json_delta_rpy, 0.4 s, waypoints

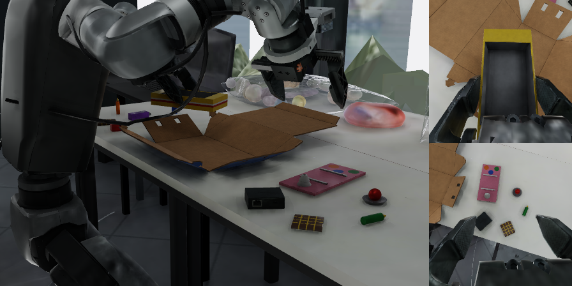R 221 -354 176, 58 19 -79, 31 -95 1, 86. L 291 88 97, 33 -58 -75, -87 -50 1, 70. Camera -313 -909 326, 54 80 -27, 83 -56 0

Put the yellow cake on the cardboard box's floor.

{"right": {"position": {"x": -0.1, "y": 0.1, "z": -0.2}}, "left": {"position": {"x": -9.8, "y": -63.6, "z": -31.1}, "rotation": {"roll": 0.4, "pitch": -0.6, "yaw": -20.6}, "grip": 0.69}}
